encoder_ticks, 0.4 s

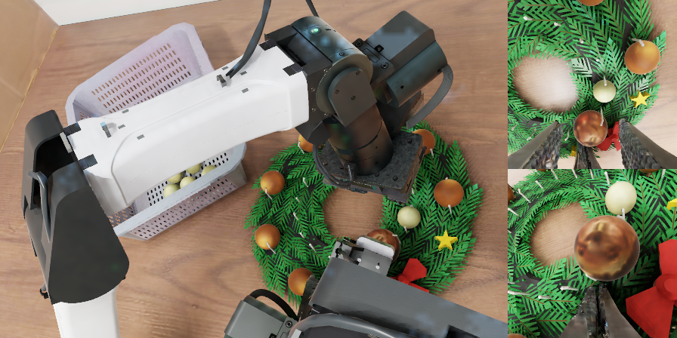R joints 73 101 34 -2 47 84, 207 -16 30, 78 -1 -63, -23 -93 -28, 0. L joints -44 123 104 -70 1 -32, 294 -50 106, 1 -2 -100, -24 -97 2, 44. Camera -2 -201 699, 43 44 -79, 21 -90 -39
2876,3200,2438,2024,2587,3008,0,1543,3447,3232,1256,2059,1686,44

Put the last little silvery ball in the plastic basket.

2875,3211,2431,2019,2549,3007,0,1519,3520,3222,1315,2055,1657,45
